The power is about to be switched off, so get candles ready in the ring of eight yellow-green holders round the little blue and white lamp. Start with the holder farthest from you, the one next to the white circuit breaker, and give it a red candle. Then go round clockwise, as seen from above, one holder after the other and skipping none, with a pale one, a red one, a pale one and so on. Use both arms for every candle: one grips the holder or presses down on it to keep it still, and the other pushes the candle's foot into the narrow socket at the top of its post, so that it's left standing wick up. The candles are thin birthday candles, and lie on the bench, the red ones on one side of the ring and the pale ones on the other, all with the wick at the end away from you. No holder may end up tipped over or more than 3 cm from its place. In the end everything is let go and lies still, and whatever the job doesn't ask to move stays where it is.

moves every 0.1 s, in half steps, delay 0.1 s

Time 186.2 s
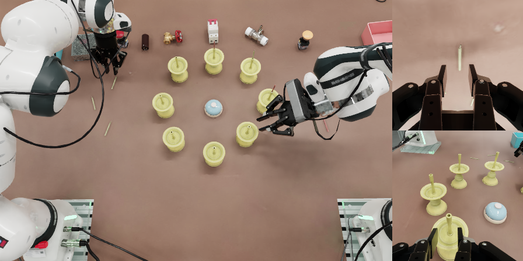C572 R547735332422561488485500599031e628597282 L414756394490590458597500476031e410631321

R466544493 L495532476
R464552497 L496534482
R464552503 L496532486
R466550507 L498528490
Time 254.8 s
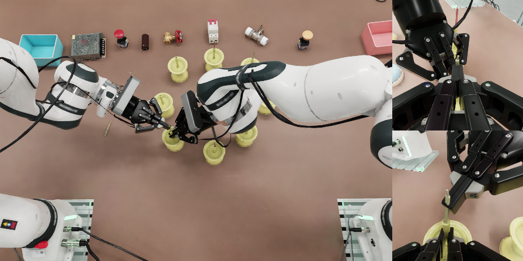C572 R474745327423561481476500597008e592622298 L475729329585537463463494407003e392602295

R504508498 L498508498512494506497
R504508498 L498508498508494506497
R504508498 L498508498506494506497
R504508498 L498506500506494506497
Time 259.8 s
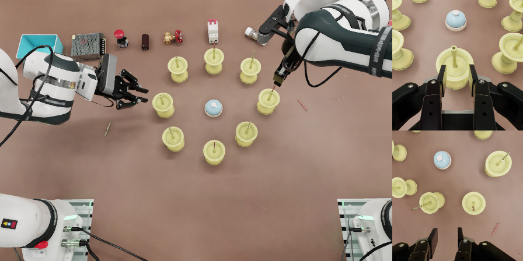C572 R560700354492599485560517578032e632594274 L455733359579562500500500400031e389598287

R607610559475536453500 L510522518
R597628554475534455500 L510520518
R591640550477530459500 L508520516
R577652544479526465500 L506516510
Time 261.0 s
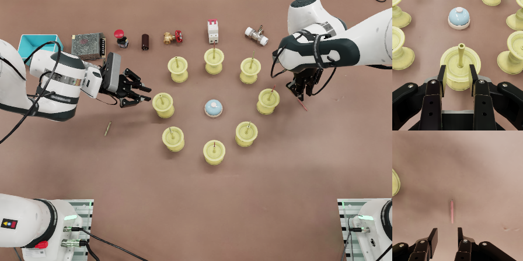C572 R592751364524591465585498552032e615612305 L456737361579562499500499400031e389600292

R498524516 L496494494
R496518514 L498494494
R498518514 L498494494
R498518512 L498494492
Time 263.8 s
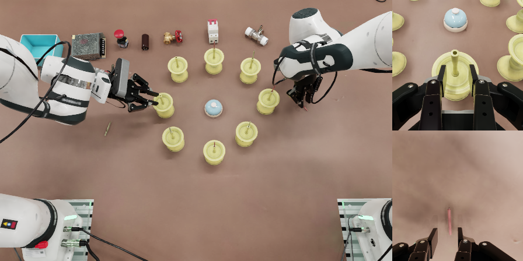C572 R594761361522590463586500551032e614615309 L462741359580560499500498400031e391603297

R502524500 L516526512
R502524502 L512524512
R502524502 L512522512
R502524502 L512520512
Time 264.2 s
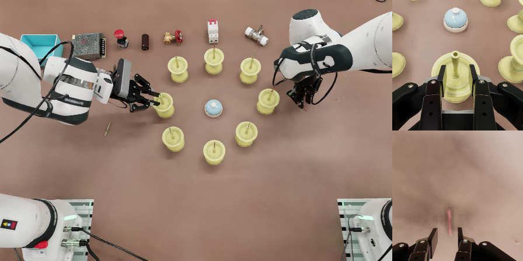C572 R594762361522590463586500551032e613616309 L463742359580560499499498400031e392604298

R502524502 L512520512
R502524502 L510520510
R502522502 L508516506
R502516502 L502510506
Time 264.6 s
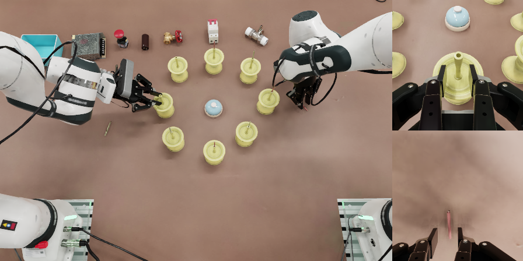C572 R594764361522590464586500551032e613616309 L465744360579561499500499400031e393604299

R500510504 L498502504
R500504504 L494496502
R500504504 L494494500
R500504504 L496494498
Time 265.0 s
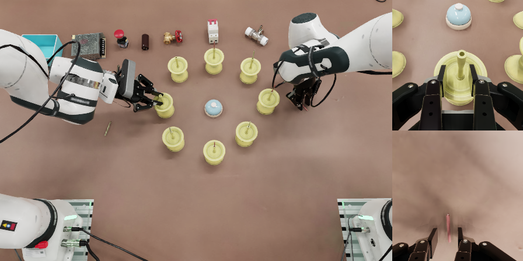C572 R595765360522590463586500552032e613617310 L465746361579562499500499400031e393606301

R500504504 L498494498
R500504504 L500494496
R500504504 L500494496
R500504504 L500494496
R500504504 L500494496
R500504504 L498494496
R500504504 L498494496
R500504504 L498494496
R500504504 L498494496
R500504502 L498496494
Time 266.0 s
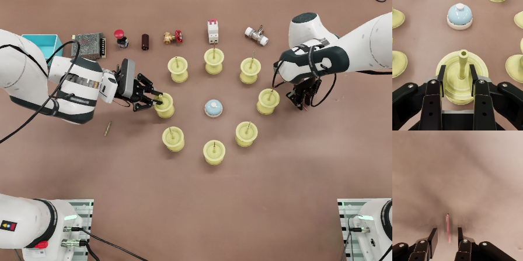C572 R595765361522590464586500551032e613617310 L465745361579562500500500400031e393605300

R500504502 L498498494
R500504502 L500500496
R500504502 L500500498
R500504502
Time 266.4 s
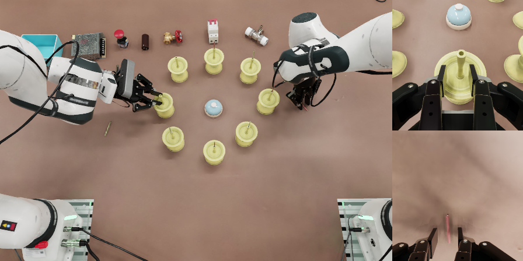C572 R595765361522590464586500551032e613617310 L465745361579562500500500400031e393605300

R500504500
R500504500
R500502500
R500500500
R500500500500502500468 L500500500500500500468
R500500500500502500468 L500500500500500500468
R500500500500500500468 L500500500500500500469
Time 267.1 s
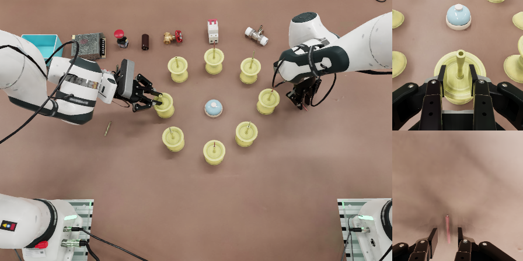C572 R594765361522591464586500551032e613617310 L465745361579562500500499400031e393605300

R500496494500500498482 L500500500500500500486
R502494492 L500500500500500500492
R502494492 L500500500500500500492
R502494492 L500500500500500500492
R502494492
R502494492
R502494492
R502494492
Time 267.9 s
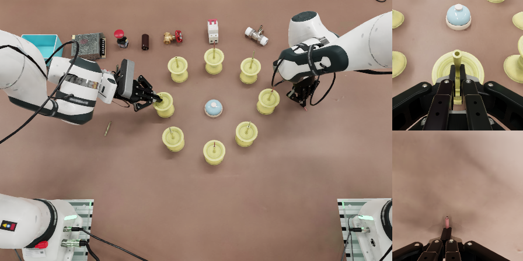C572 R594765362522591464586500551003e612617310 L465745361579562500500499400007e393605300

R502482492 L500502500
R502470492 L500504500
R500436492 L500506500
R498402492 L500508500
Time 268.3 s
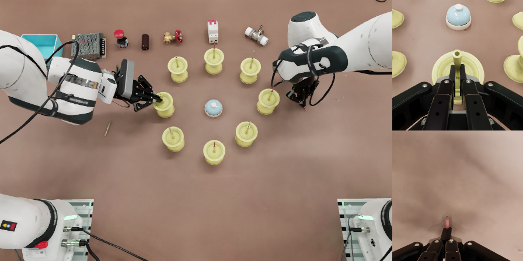C572 R594765362522591464586500552003e612617310 L465745361579562500500499400007e393605300

R484352496502500506497 L500508500
R470316497506498514497 L500508500
R450296495509494524497 L500508500
R434294486511490532497 L500508500
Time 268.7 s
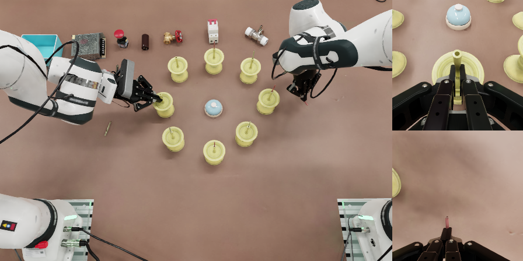C572 R590750363520592465585501552003e615611304 L465745361579562500500499400007e393605300

R416310478511486542497 L500508500
R405328472513484546497 L500508500
R391352471513482550497 L500508500
R383368471515482550497 L500508500
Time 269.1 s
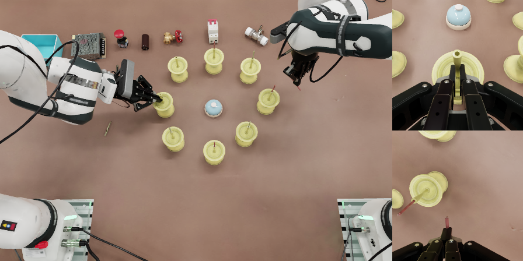C572 R575723364503596473581514558003e623601291 L465745361579562500500499400007e393605300

R371386477517480554497 L500508500
R362400483521480557497 L500508500
R358414485523480557497 L500508500
R356424487523480557497 L500508500
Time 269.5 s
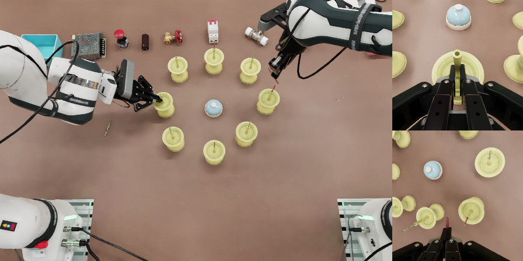C572 R553708362478595479569530566003e627597283 L465745361579561500500500400007e393605300

R352438487523480559497 L500508502
R352446489525480559497 L500508502
R350460490525480559497 L500508502
R346472494525480559497 L500508502
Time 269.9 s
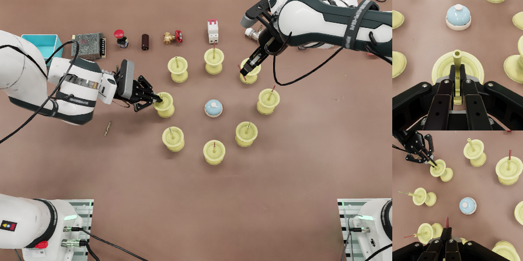C572 R529700360451586485550542576003e625597281 L465745361579561500500500400007e393605300

R342492498525480557497 L500508502
R338506504525480557497 L500508502
R334522510525480557497 L500508502
R332532516525480557497 L500508502
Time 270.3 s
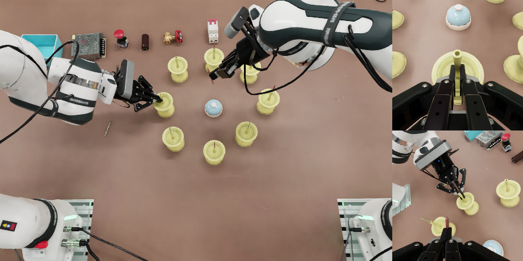C572 R509699357431571487531545583003e620599284 L465745361579561500500500400007e393605300

R337554520523482555497 L500508502
R343568524521484553497 L500508502
R369580529517488540497 L500508502
R391582529513492532497 L500508502
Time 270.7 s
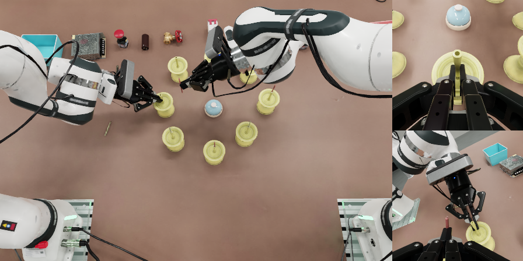C572 R484712355415550486509541591003e607610296 L465745361579561500500500400007e393605300

R421566530507496524497e460588577 L500508502
R443546529506498518497e477570559 L500508502
R463516529504500516497 L500508502
R475494529504502514497 L500508502
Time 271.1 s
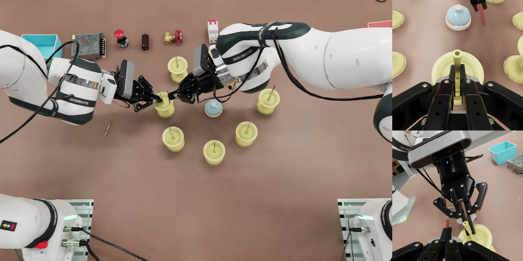C572 R474730355412544484503539592003e598624307 L465745361579561500500500400007e393605300

R481472526504502512497 L500508502
R485462522504502512497 L500508502
R486456520504502510497 L500508502
R488456518504502510497 L500508502
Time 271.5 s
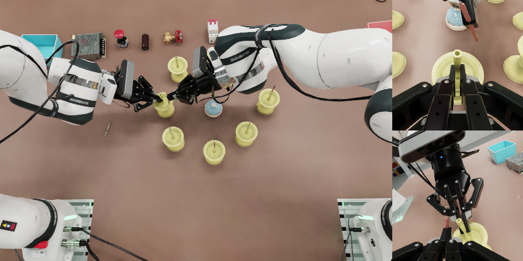C572 R473733357411544484502539592003e597627309 L465745361579561500500500400007e393605300

R490458518504502510497 L498508502
R490460518502502510497 L498508502
R494466516502502508497 L498506502
R498476510 L498506502
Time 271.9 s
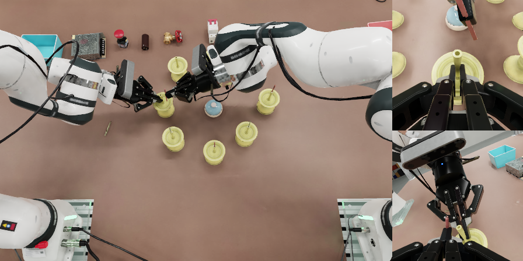C572 R471730358410541485502538592003e598627309 L465745361579561500500500400007e393605300

R500486502 L498506502
R500494496 L498506502
R500496492 L498506502
R502498494 L498506502
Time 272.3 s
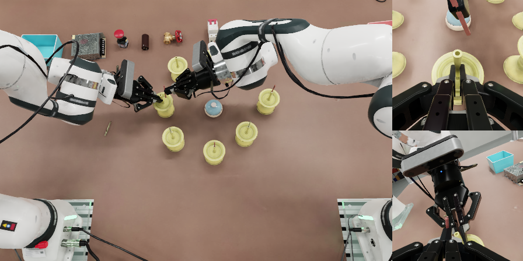C572 R471728360409540486502538593003e599627310 L465745360579561500500500400007e393605300

R502498496 L498506502
R504498496 L498506502
R504498496 L498506502
R504500496 L498506502
R504500496 L498506502
R504502496 L498506502
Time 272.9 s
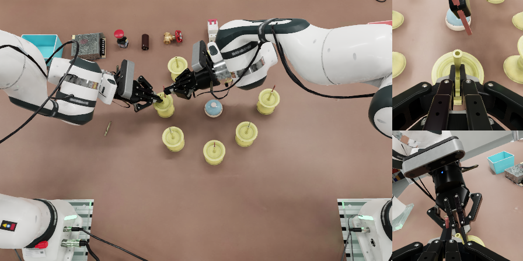C572 R471727359409539486502538593003e599627310 L465745360579561500500500400007e393605300

R504502496 L498506502
R504502498 L498506502
L498506502
L498506502
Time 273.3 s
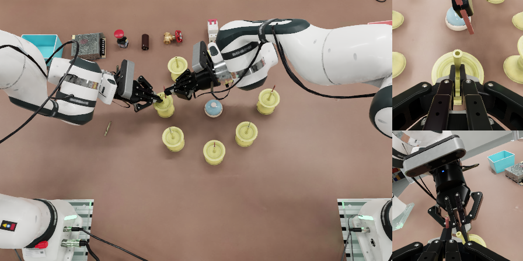C572 R471728359409540485502538593003e599626310 L465745360579561500500500400007e393605300

L498506502
L498506502
L498506502
L498506502
R484500504 L498506502
R470500511 L498506502
R462500517 L498506502
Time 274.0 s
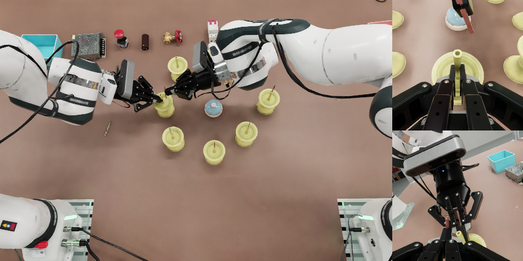C572 R471728359409540485501538593003e599626310 L465745360579561500500500400007e393605300

R457504523 L498506502
R465512523 L498506502
R473520521 L498506502
R482524520 L498506502
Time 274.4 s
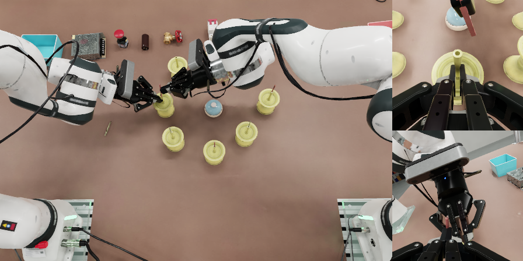C572 R468725359409539485501537593003e597627309 L465745360579561500500500400007e393605300

R484526518 L498506502
R486522516 L498506502
R488514514 L498506502
R492504508 L498506502
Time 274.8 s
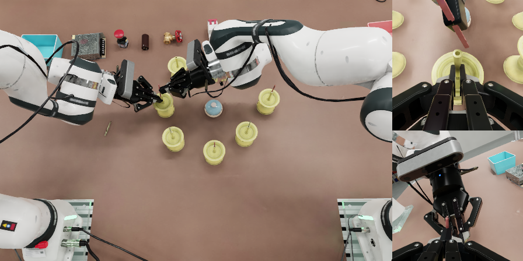C572 R466728361409539485501538592003e596630310 L465745360579561500500500400007e393605300

R494496504 L498506502
R498492498 L498506502
R502492496 L498506502
R504494496 L498506502
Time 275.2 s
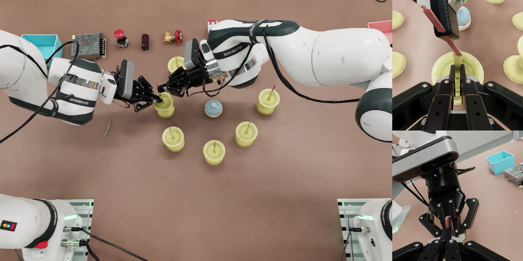C572 R465729362409540485502538593003e595631311 L465745360579561500500500400007e393605300

R506496496 L498506502
R506496496 L498506502
R506496496 L498506502
R506496496 L498506502
R506496496 L498506502
R506496496 L498506502
R508498496500500502497 L498506502
R508502496 L498506502
R508504498 L498506502
R506504500 L498506502
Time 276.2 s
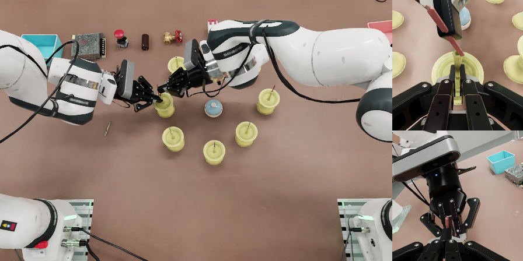C572 R465729361409540485502538592003e595631311 L465745360579561500500500400007e393605300

R502504500 L498506502
R502506500 L498506502
R502508500 L498506502
R502510500 L498506502
R502510502 L498506502
R502510502 L498506502
R502510504 L498506502
R504512506 L498506502
R504512506 L498506502
R504512508 L498506502
R502512508 L498506502
R502512506 L498506502
R500512504 L498506502
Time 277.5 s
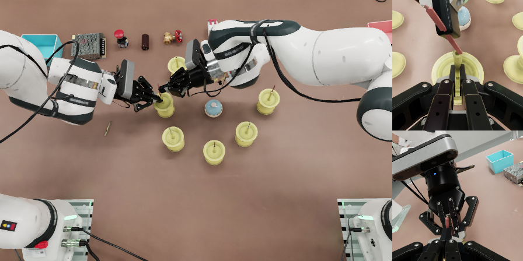C572 R466729362410540485502538592003e596631311 L465745360579561500500500400007e393605300

R500512504 L498506502
R500512504 L498506502
R500512504 L498506502
R500512504 L498506502
R500512504 L498506502
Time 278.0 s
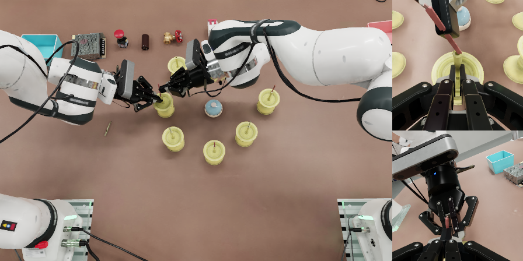C572 R466729362409540485501538593003e596631311 L465745360579561500500499400007e393605300

R498512504 L498506502
R498510504 L498506502
R498510504 L498506502
R498510502 L498506502
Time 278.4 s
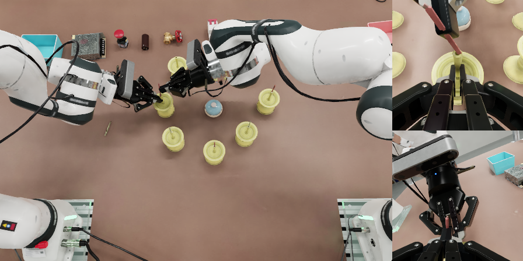C572 R466729362409538485501538593003e596632312 L465745360579561500500499400007e393605300

R498510502 L498506502
R498508500 L498506502
R498508500 L498506504
R498506500 L498506504
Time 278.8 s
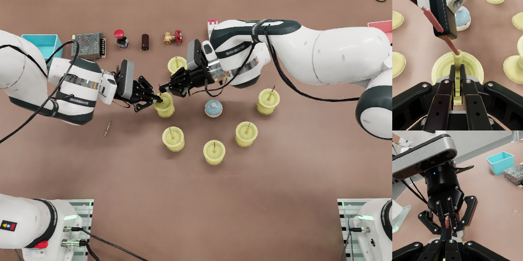C572 R466730362409538485501538592003e596632312 L465745360579561500500499400007e393605300

R498506500 L498506502
R498504500 L498506502
R498504500 L498506502
L498506502
L498506502
L498506502
R498504498510500498497 L498506502
R498504496520500498497 L498506502
R498506492530502499497 L498506502
R500506488534502497497 L498506502
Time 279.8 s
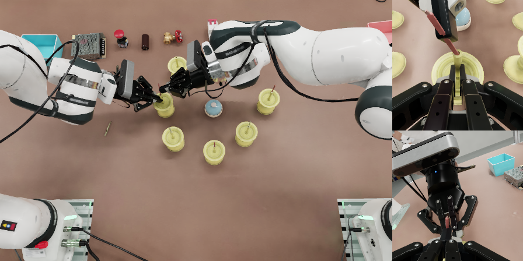C572 R466731362409538487500533594003e595632312 L465745361579561500500499400007e393605300

R502508484538502495497 L502508500
R507508478538502493497 L504508496
R507508476538502493497 L504508496
R509508476538500493497 L506508496
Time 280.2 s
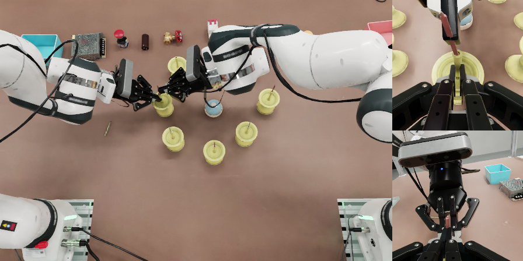C572 R465731362408539494501517599003e595631311 L464745361579561500501500400007e393605300

R509506478526500495497 L506508496
R508508480514500494497 L506508496
R508506482504498496497 L506508496
R508506482 L506508496
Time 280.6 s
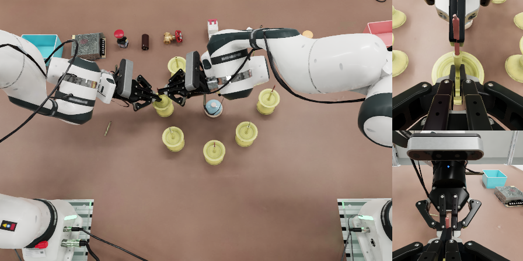C572 R465732361408540501502501600003e594630309 L464745361579561500501500400007e393605300

R508506484 L504508496
R508506484 L504508496
R508506484 L504506496
R508506484 L504506496
R508506484 L504506496
R508506484 L504506496
R508506484 L504506496
R508506484 L504506496
R508506484 L504506496
R508506484 L504506496
R508506484 L504506496
R504502490 L502504498
R500500496 L502502500
R500500496500500496529 L502502500500502502524
R500500496500500496529 L502502500500502502524
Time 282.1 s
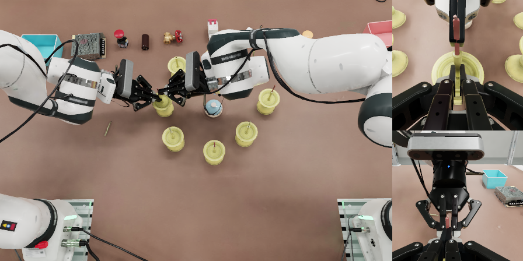C572 R465732361409540501502500600003e594630309 L464745361579561500501500400007e393605300

R500500496500500496529 L502502500500502502524
R496488494500498500518 L502496502500502502513
R494474500502498502506 L504486508
R492466502 L504482506
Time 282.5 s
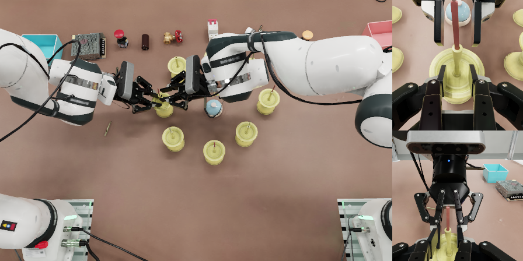C572 R466736360410543501502501600032e593631309 L464747361579561499500498400031e394606302

R494468502 L502484504
R500474498 L500486500
R504482496 L498488498
R506492494 L498488496
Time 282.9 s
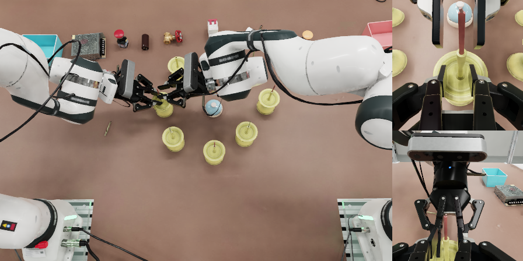C572 R464733362409542502502499600031e593630308 L465747362579561500500500400031e394606302

R506500492 L498490496
R508504490 L498492496
R510502494 L488490494
R512498500 L478486493
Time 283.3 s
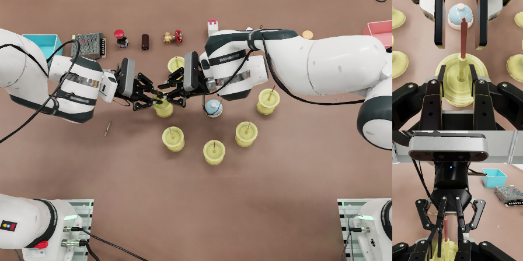C572 R465732361409542502502499600031e593629307 L465745362579562499500500400031e393605300

R518492512 L452476491496496504500
R526488521 L430468492492490510500
R535484535 L408466490483476522500
R543482545 L398466486475464533500
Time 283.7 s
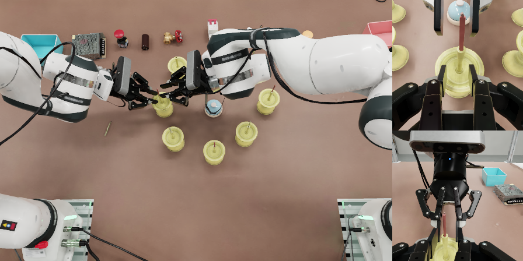C572 R467732363410543501501500600031e594628307 L459743362576565499502496400031e392603297

R551482563498506496500 L400474478469456541500
R556484575496510488500 L407480474467454545500
R554486583496516480500 L417492470465452547500
R550490589497522474500 L425502468463452549500
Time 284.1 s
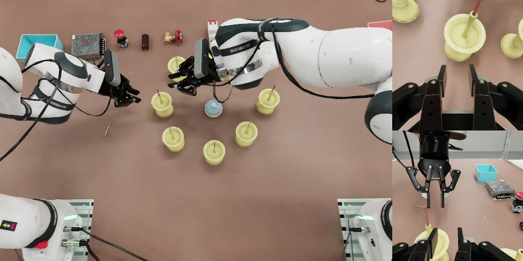C572 R474730370411545502503501600031e597627308 L446740361561579502523485404031e390598286

R540496587497524472500 L429512468463450549500
R528500583499526472500 L435518472465452545500
R511504558500518480500 L448518479473464533500
R505510552500518482500 L446520479471462533500
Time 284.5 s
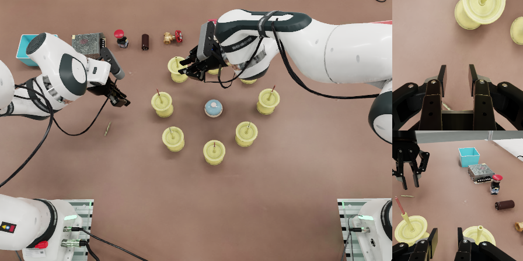C572 R483729383420559510514503599031e598625307 L434740357535594498554478419031e389595279

R505516552500518480500 L443526475467460539500
R505520556502518480500 L439530469461454545500
R501524556502518482500 L439534467457452547500
R495530546504514488500 L443540473457452547500
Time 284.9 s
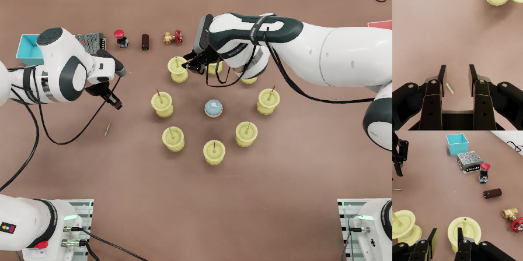C572 R486729389428568514522503598031e595625305 L425742354515598490575482436031e389596280

R491538540504510492500 L446548479455452547500
R487540534504506494500 L452556481457456543500
R485538530504504496500 L458560483459462539500
R483528528504504498500 L464562485467470531500
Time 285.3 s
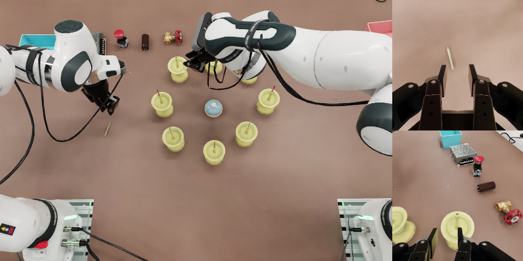C572 R488731391432571516525502597031e593626304 L417745349496596474591493460031e390598286

R481522524506504500500 L466560485471478525500
R481518522506504500500 L474552485480488516500
R483516522506504500500 L480544486484494510500
R482516520 L484530490488498506500
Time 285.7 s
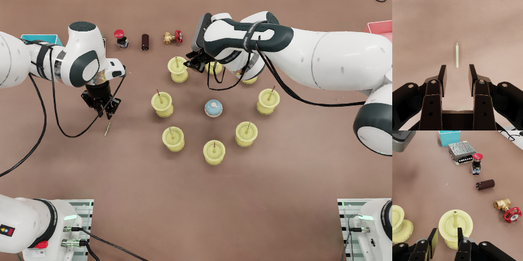C572 R488733392432572517526502597031e592627305 L414752347490593464596500472031e393602294

R484514518 L488520492490500504500
R486510514 L490514496492502502500
R492504510 L490512498492502502500
R496498504 L490512498492502502500
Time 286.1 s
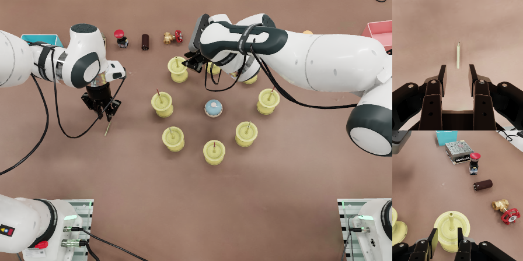C572 R486735394433572519527500596031e591630305 L413753347489592463596500473031e393603296

R500494500 L490512498492502502500
R502494498 L492512496492502502500
R502494496 L496510498494502502500
R504496496 L498508500
